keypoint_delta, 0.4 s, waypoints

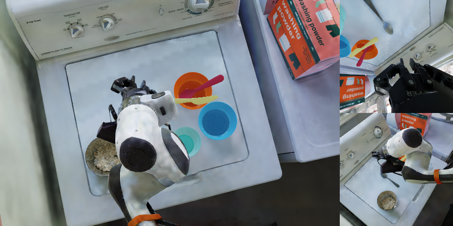R -87 947 218, -8 81 58, -88 -33 34, 28. Camera 1155, 0 99 14, 100 0 0

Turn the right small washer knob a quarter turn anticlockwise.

R432594618469453557481427548
